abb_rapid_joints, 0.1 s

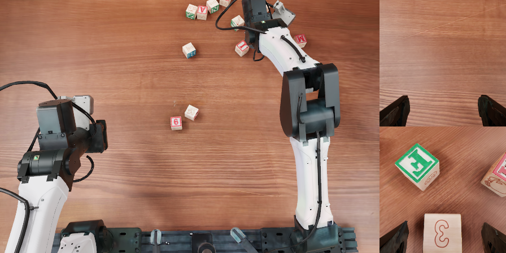R joints 10 145 114 -33 31 45, 579 -226 28, 46 -43 -78, -67 -74 2, 68. L joints 4 60 37 -35 1 3, 266 265 139, 55 1 -84, 3 -100 1, 60. Camera 29 16 876, 31 1 -95, 0 -100 -1
T_ROB_R: MoveAbsJ [10.4,144.7,114.3,-33.4,30.6,45.2], vmax, fine, tool0;
T_ROB_R: g_MoveTo 67.6;
T_ROB_L: MoveAbsJ [3.9,59.8,37.3,-35.0,1.3,2.7], vmax, fine, tool0;
T_ROB_L: g_MoveTo 59.8;

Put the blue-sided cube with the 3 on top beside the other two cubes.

T_ROB_R: MoveAbsJ [10.1,145.2,114.3,-32.4,29.9,44.3], vmax, fine, tool0;
T_ROB_R: g_MoveTo 66.4;
T_ROB_L: g_MoveTo 60.4;
